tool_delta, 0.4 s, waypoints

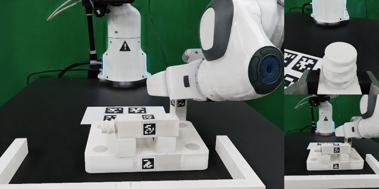R 92 171 676, -33 31 89, 94 -1 35, 30. Camera 261, 0 28 96, 100 -1 0

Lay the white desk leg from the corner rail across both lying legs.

R514500495500500500470
